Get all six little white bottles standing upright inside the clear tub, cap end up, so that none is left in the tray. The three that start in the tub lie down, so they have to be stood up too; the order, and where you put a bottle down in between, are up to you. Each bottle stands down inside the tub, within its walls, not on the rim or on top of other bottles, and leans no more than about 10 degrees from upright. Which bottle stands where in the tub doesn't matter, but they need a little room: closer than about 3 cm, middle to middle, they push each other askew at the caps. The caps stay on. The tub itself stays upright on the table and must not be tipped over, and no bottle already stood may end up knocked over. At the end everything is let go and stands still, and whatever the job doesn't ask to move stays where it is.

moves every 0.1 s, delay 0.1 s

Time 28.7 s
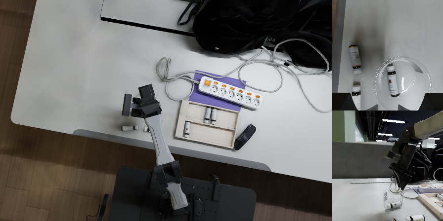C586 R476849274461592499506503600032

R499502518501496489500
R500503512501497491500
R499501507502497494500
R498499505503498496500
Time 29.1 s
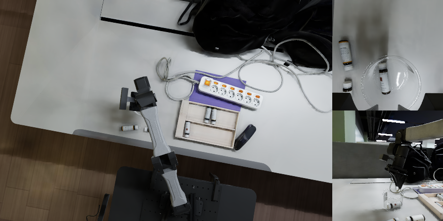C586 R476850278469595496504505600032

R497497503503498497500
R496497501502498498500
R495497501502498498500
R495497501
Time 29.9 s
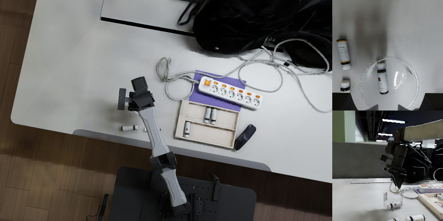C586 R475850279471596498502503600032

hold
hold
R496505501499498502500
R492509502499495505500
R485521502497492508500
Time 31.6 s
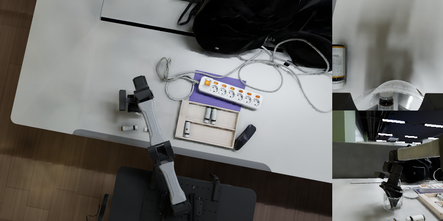C586 R468872276461590479489518598032

R497500500
R498501499
R498501499
R498501499
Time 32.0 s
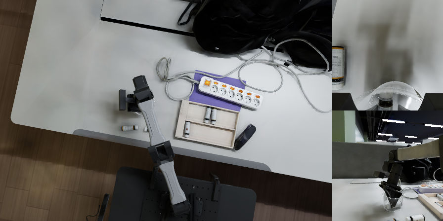C586 R468872276460589479488518598032

R499502499
hold
hold
hold
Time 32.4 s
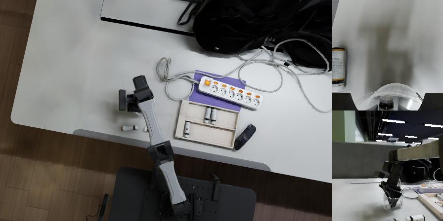C586 R467872276459588479488518598032

hold
R501500499500500499480
R501500499500500499480
R501500499500500499491
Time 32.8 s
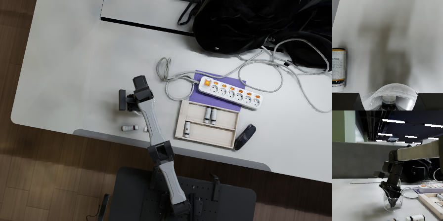C586 R467872276459588478488518598022

R501500499500500499492
R502500499500500499492
R502500499500500499492
R501496500501500499490
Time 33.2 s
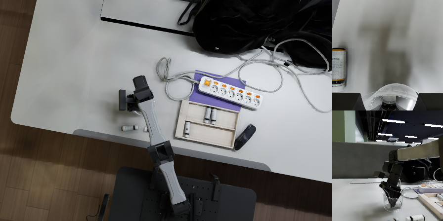C586 R467872276459588478488518598021

R501492502502500500490
R501475506506501500490
R500459510510500501490
R499434513515500503490
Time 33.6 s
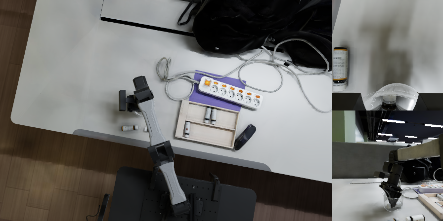C586 R468872275459589478488519597021

R498412516520500505490
R488404511524494506490
R479408505525487507490
R463433495524475506490
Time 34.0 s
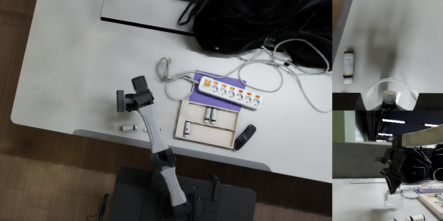C586 R466849278455589493484500599021

R448456488524465505490
R442489482518460502490
R442510479514459501490
R451526482510464501490
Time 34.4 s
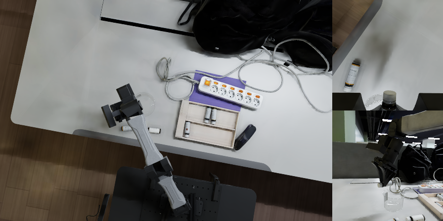C586 R452844273455589492454485588020

R459535484507468501490
R472539490503477501490
R481545496499485500490
R490548498496491499490
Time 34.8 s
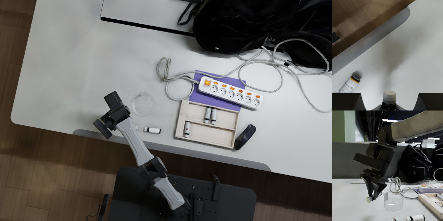C586 R440856267459590484430481569020

R494545500496495499490
R494532502498497500490
R494522502
R494514502499499501490
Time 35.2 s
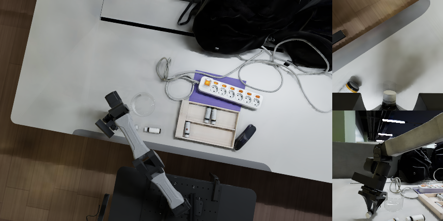C586 R440871267463590478426486566020

R495510501
R495507502
R494502503
R494499503
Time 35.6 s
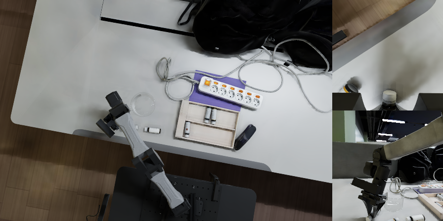C586 R440873266464590476426488566020

R493499503
R494499503
R494499503
R494499503
R496499502
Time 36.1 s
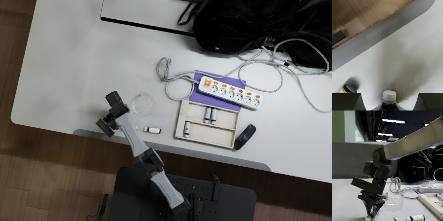C586 R439873267463590476426487566020

R497499501
R498499500
hold
hold
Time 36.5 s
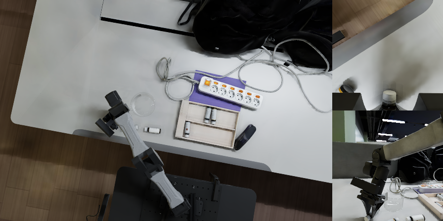C586 R438873267463590476426486566020

hold
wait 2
R500499500500500500521
R501499500500500500521
R501499500500500500515
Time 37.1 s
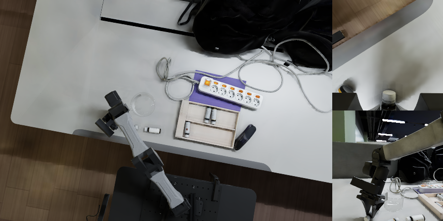C586 R438873267462590476426486566043

hold
hold
hold
hold
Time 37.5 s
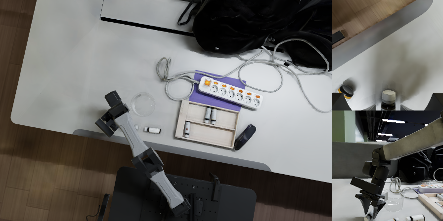C586 R438873267462590476426486565040

hold
R500495501501500501500
R500491501
R500478501504501500500
R499466502507501500500
R499463500512503491500
R499463498518504482500
R499470495525508472500
R502479494530512465500
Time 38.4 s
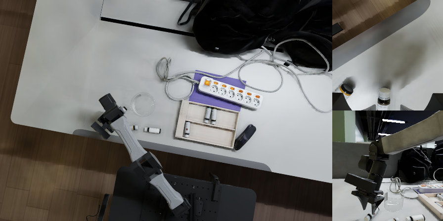C586 R436867266471595486424485563040

R506478496535516465500
R510471500539518468500
R515464505535517476500
R515459508531516484500
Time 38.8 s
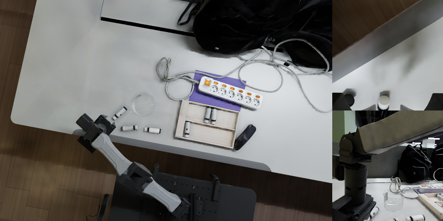C586 R430866260503599517422492562040

R515464510522512492500
R515471510515510496500
R512476507510507499500
R508479505507505501500
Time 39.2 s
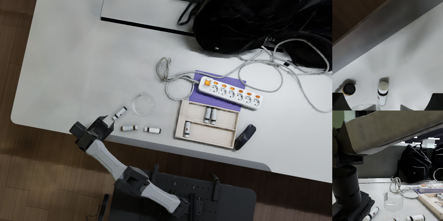C586 R432862262516593534426488566040

R507480503506504501500
R506481503505503502500
R504484502504503502500
R502489502502502502500
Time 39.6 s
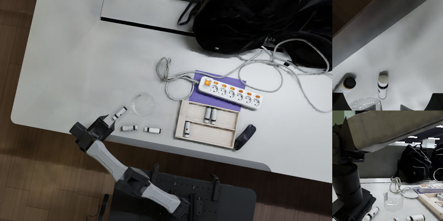C586 R433859262516591537427486567040

R502497501
R502502500
R501502500
R501503500
